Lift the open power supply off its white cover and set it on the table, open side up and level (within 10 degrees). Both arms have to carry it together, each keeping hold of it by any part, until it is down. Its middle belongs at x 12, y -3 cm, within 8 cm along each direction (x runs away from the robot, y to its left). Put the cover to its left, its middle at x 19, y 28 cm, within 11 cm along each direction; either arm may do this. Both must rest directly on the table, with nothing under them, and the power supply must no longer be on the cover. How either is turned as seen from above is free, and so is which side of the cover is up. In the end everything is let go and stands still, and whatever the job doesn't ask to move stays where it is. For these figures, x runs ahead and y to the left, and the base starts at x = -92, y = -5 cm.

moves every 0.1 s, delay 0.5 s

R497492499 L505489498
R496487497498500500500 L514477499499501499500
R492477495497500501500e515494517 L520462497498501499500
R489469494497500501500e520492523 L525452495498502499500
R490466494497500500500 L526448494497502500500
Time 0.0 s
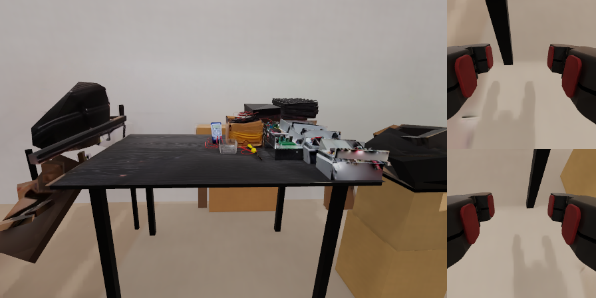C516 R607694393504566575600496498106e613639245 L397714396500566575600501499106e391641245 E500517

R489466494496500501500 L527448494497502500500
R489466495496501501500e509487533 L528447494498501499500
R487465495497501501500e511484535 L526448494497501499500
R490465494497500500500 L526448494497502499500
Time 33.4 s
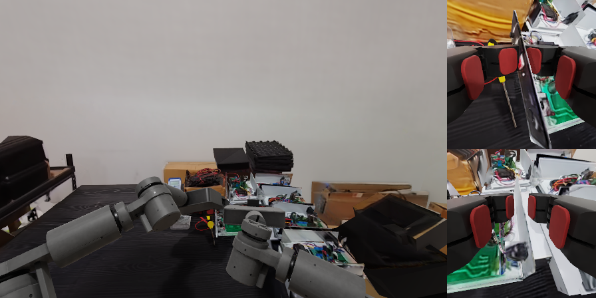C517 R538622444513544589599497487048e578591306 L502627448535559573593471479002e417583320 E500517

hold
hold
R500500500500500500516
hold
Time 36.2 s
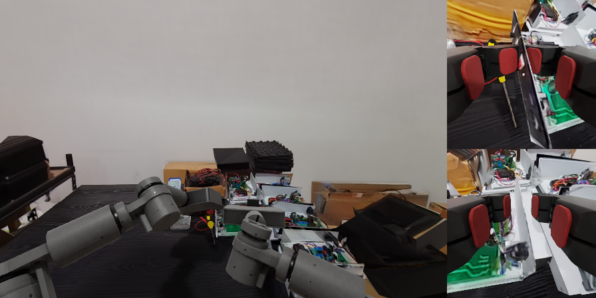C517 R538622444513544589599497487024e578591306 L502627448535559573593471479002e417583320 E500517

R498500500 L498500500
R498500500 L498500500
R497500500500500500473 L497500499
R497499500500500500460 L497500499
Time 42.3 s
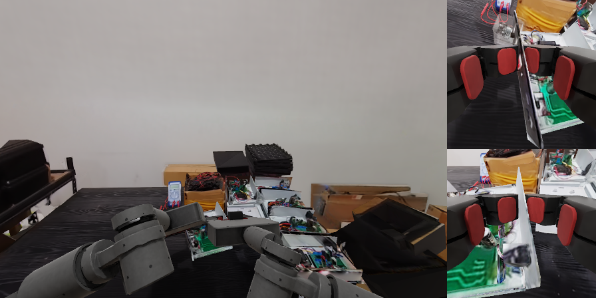C516 R502620423477546586597505523002e586598305 L469618411502561579596477515002e414593314 E500517

R489507497500498500498 L491506494500497500498
R489507497500497501498 L490508494
R489507497500497501498 L489508494500497500498e502512493
R488508497 L489508494500497500498e504512492
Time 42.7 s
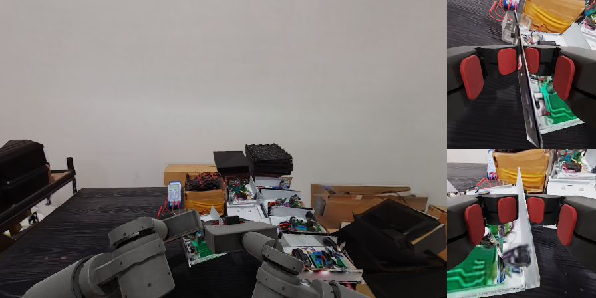C516 R498622420473546585596505528002e587600304 L465621406499561579595477520002e416598311 E500517

R487508496500497500498 L490508494500497500498
R488508496500497500498 L490508494500497500498
R491506497 L492506495
R491506499500498501498 L491506496499498500498
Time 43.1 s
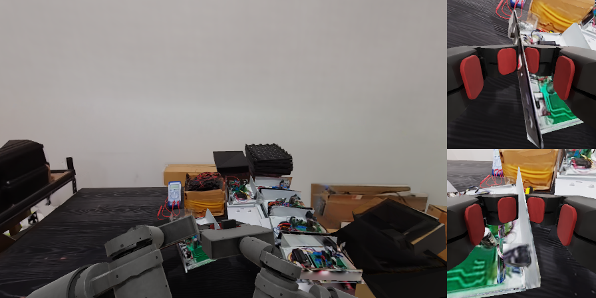C516 R493626419470546584595506531002e587601303 L461624404496561579595477523002e415601310 E500517

R489507499 L490507497e502510493
R488508499500498500498 L490508497500498500498e502512491
R488507499500498500498 L490509497500497500498
R488508498500498501498 L489508497
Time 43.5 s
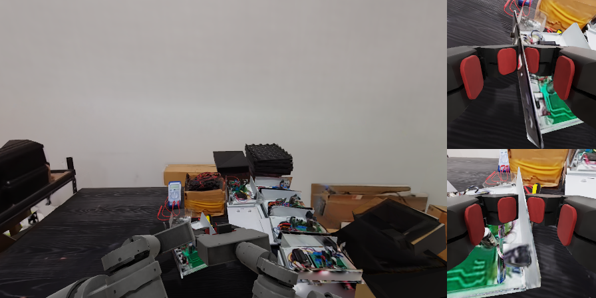C516 R490628418467546583594506534002e586602302 L458627402493561579594477526002e416604307 E500517

R488508499500498501498 L489508497500498500498
R488508499499498501498e499496502 L489508497500498500498e501510492
R491507499e500495503 L491506498500498500498e504509491
R492506499500498500498 L493506498
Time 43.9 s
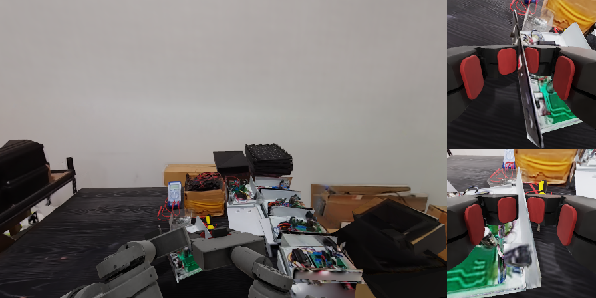C516 R485632417465546582593506537002e585603301 L454630400491562578593478529002e415609304 E500517

R492507499 L493507498500498500498
R492507499 L493507498
R493506500 L494506498
R494505500500499500498 L494506499500499500498e503507493
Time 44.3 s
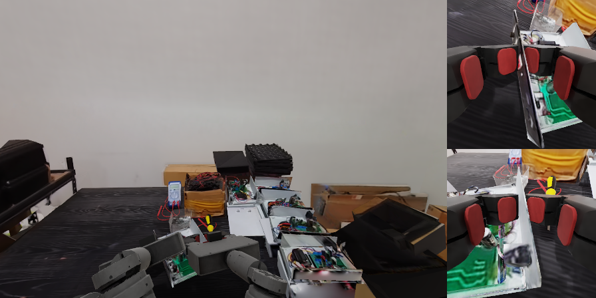C516 R480636417462546580592507539002e584603301 L449634399488562578593478531002e414612302 E500517

R495504500 L495505499e506507492
R494504499 L496504499500498500498
R496503500500499500498 L497503499
R497503500e503496503 L498503500
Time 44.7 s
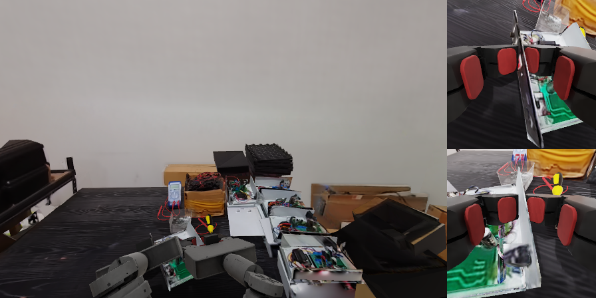C516 R477639417461546580591507541002e583603301 L447636398487562578592479532002e413614300 E500517

R497504500 L497504500
R498503500 L497504500
R498503499 L498503500e503505494
R498503500 L498503500e504505493
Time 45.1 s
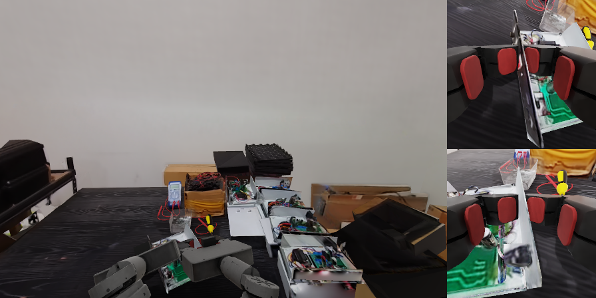C516 R475641417460546580591507541002e582603300 L445638398486562577592479534002e414617298 E500517

R498503500 L498503499
R498503500 L498503499
R498502500 L499503500
R499502500 L499502500
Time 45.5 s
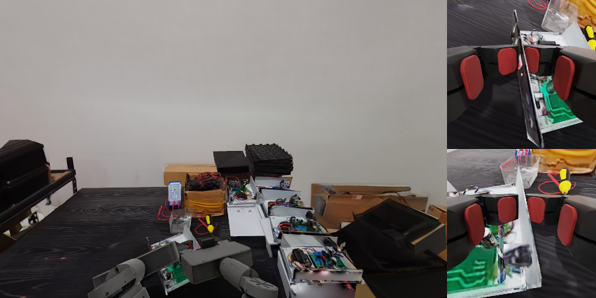C516 R475642417460546579591507542002e582602301 L445640398486562577592479534002e413618297 E500517

R498502500 L498502500
R498503500e502496503 L498503500
R498503500e502496503 L498503500e504504494
R499502500 L498503500e505504494
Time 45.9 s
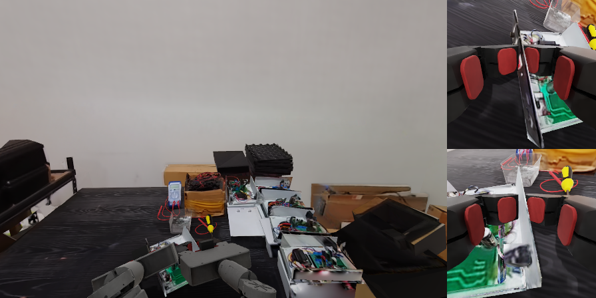C516 R474644417460546579590507542002e581603300 L444641398486562577592479534002e413619295 E500517

R498502499 L499503499
R499502500 L499503499
hold
hold
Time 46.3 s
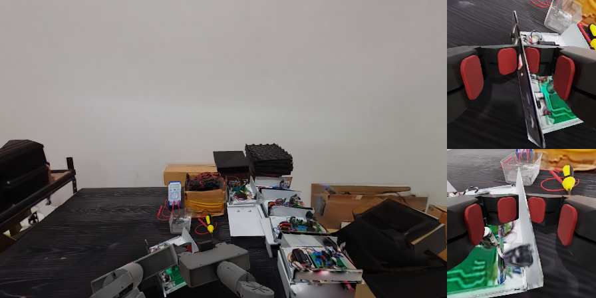C516 R473645417460545579590507542002e581602300 L443642398486562577592479534002e413620294 E500517

hold
hold
R500498499 L500498499
R501497497 L500496497
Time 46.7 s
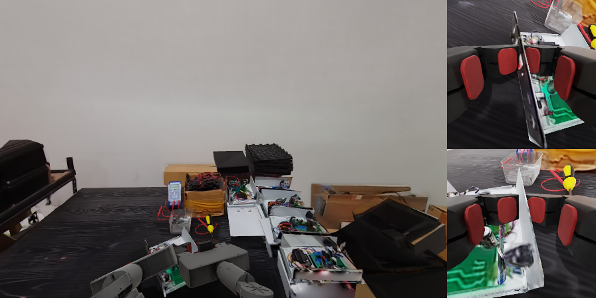C516 R473645417460545580590507542002e581602301 L443642398486561578592478534002e413621293 E500517

R502495496 L500495496
R503494496 L500494495
R504493496500499500537 L501491495500500500536
R504491496500499500537 L501489495500500500536
R504486498499500501531 L500484496500499500528
R503483500 L499482497
R506477504500501500507 L497477500500499499512
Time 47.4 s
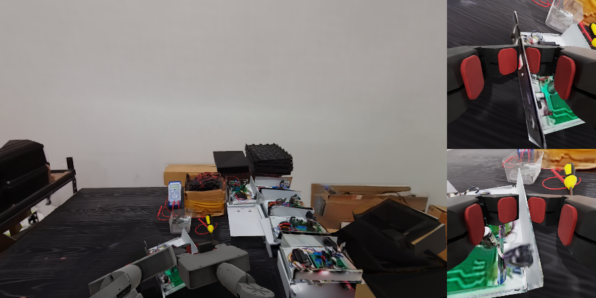C516 R473644415459546579590507542002e582602301 L443642397486562577592479534002e414621293 E500517

R508474507500501501511 L496475503
R517473510500501501540 L494474509500500499540
R525475513499501501540 L492475513500500500540
R519485510499501501538e510500502 L495484510500499500540
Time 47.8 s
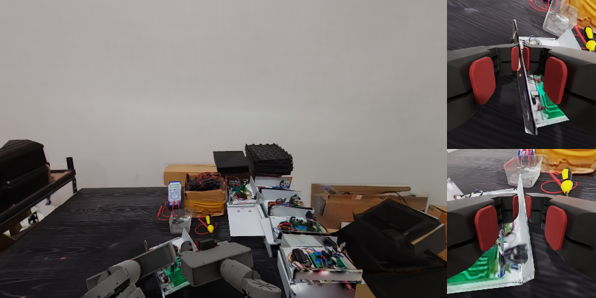C516 R474638414458545579590506544032e585601303 L443635395485561578592480534043e417618296 E500517

R509494505499500501540e502506497 L498493505500499499533
R503497502499500502519 L499498502500500499517e493496505
R503498502 L499498502e491496506
R503497502500501501509 L498498502
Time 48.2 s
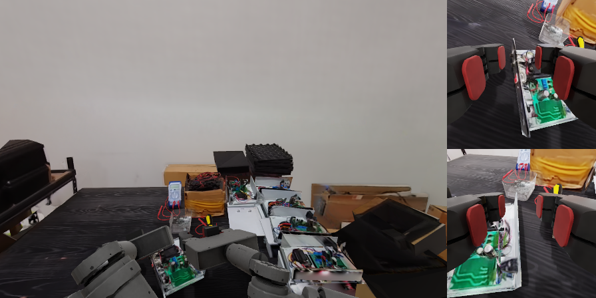C516 R481628418459545579590506543063e587597305 L441625398486561578592479534076e419613300 E500517

R503497502 L498498501
R502498501 L499498501
R503498501 L499498502
R503498501 L499499502
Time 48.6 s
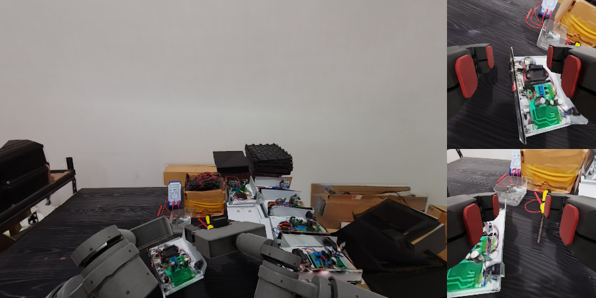C516 R484625420459545579590506544106e590597306 L441623400486562577592479533106e418610303 E500517

R503498501e498504497 L499499501e493495505
R503498502e497505497 L499498501e493494506
R502497502 L499498502
R501498501 L499498502
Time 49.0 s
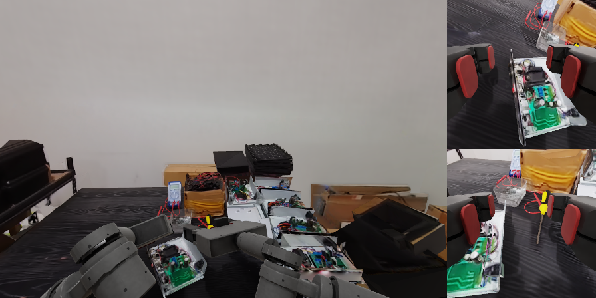C516 R485625421459545579590505543106e590598305 L440622400486562578592479533106e417608304 E500517

R502498501 L499498501
R502498501 L499499501
hold
hold
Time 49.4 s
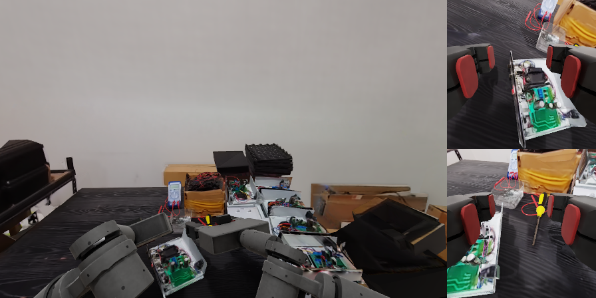C516 R486623422459545580590505543106e590598305 L440621401486562578592479533106e416607305 E500517

hold
hold
R504495499e502502499
R517483497501501500500e505507497
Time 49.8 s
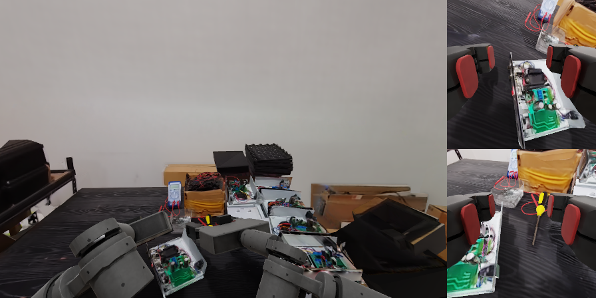C516 R487623422459545579590505543106e590598305 L440621402486562578592479533106e415607306 E500517

R538469496503503499500e510515493
R564459498504505499500e513521489
R591457500504509499500e515525486
R615462499503512498500e515525483
R628475494501514498500e514525482
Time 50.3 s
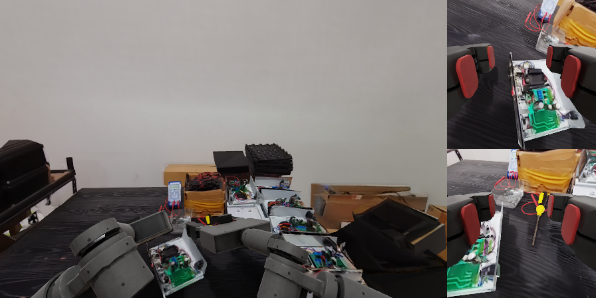C516 R489620421459544580590506543106e592601304 L440621402486562578592478534106e415607306 E500517

R624489488499514499500e512523482
R603500485498512499500e509518485
R564504487499508499500e506511490
R526503494500503500500e503505495
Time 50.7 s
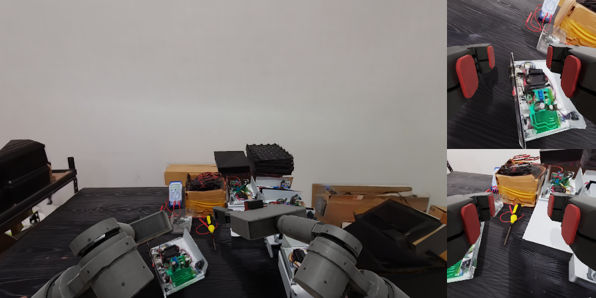C516 R524601420469540586594501533106e597609299 L440621402486562578592478534106e415607306 E500517

R505501499
hold
hold
hold
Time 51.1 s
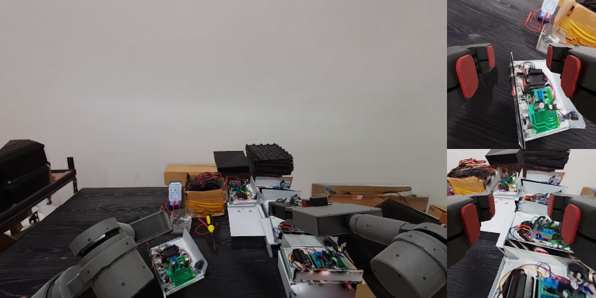C516 R567599414486541590599499516106e601616294 L440621402487562578592478533106e416607306 E500517

L501499501e500500500
L503498503500503502500e500499501
L507498506500506505500e498499501
L512497509500509508500e498497502
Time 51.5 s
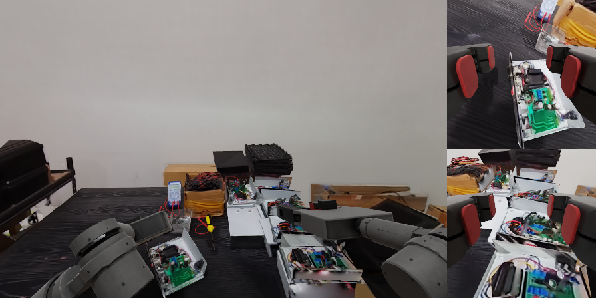C516 R567600414485541590599499516106e601617293 L440621402486562578592478534106e415607306 E500517

L515497511500511510500e497497503
L518497513500513511500e496496503
L522496515501516513500e496496503
L525496516501518515500e495495504
L526497516501519517500e495493505
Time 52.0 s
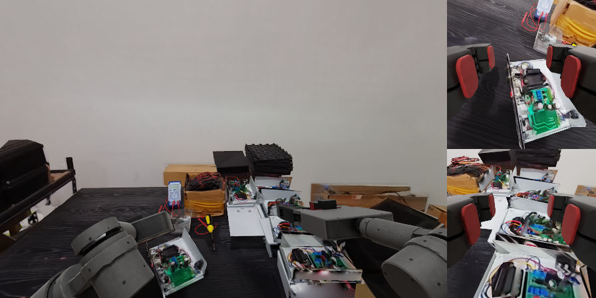C516 R567600414485541590599499516106e601617293 L442620404488561578595484527106e415606306 E500517

L528498517501520518500e496493505
L530498517501521519500e496493505
L532499516502522519500e495492505
L533500515502523520500e493492505
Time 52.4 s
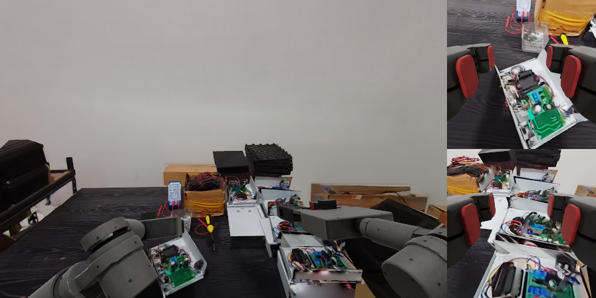C516 R567600414485541590599499516106e601617293 L451619410495558581600503504106e413605308 E500517

L532501515503523520500e494491506
L532501514503523520500e494491505
L531502512504522520500e494491505
L531501512505522519500e494491505
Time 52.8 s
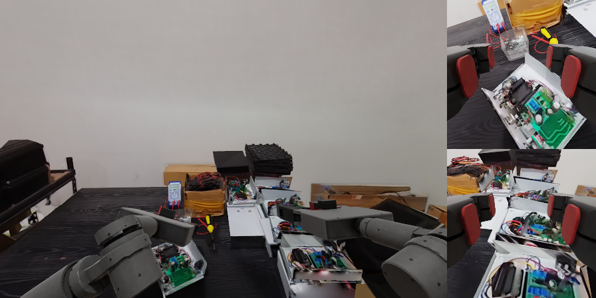C516 R567600414485541590599499516106e601617293 L464618417504556583592530475106e411602310 E500517

L529502511505522519500e493491505
L528502509505522518500e494491505
L526502508505521517500e494491505
L524502508506519516500e495491504
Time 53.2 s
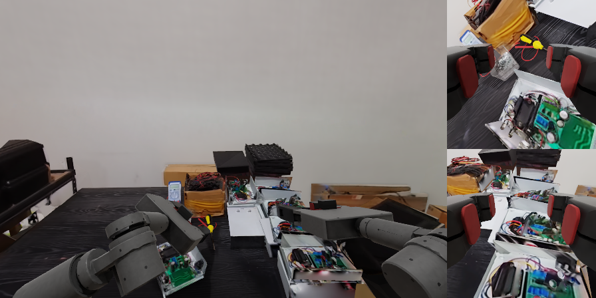C516 R567600414485541590599499516106e601617293 L477619422515555582566556450106e408599312 E500517

L522500508507518515500e495491504
L520500507506517514500e496491504
L517500506506515513500e496492504
L516499505506514511500e496493503
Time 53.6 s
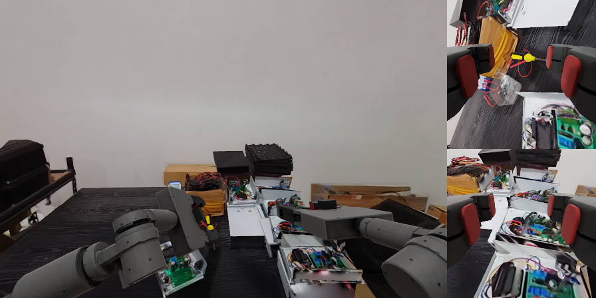C516 R567600414485541590599499516106e601617293 L489620426527554580530574439106e405596314 E500517

L513498505506512510500e496494502
L511498504505510508500e497494502
L509498504505509507500e497495502
L507499503504507506500e497496501
